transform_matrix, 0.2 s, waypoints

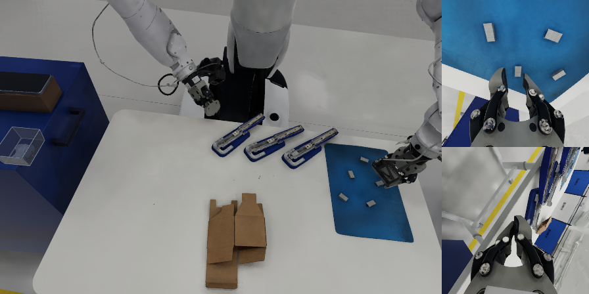R 274 -143 31, 48 61 -63, 38 50 78, 0. L 494 375 31, 9 -19 -98, -91 -41 -1, 27. Camera 926 -90 729, -59 -2 -81, -7 100 3
right matrix: -0.788 0.384 0.480 0.274 0.615 0.501 0.609 -0.143 -0.006 0.775 -0.631 0.031; gripper: 0.000
left matrix: 0.404 -0.910 0.092 0.494 -0.890 -0.414 -0.189 0.375 0.210 -0.006 -0.978 0.031; gripper: 0.027

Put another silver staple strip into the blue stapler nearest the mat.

right matrix: -0.787 0.388 0.480 0.274 0.617 0.495 0.612 -0.143 0.000 0.778 -0.628 0.031
left matrix: 0.414 -0.907 0.080 0.491 -0.887 -0.421 -0.190 0.374 0.206 0.008 -0.978 0.019
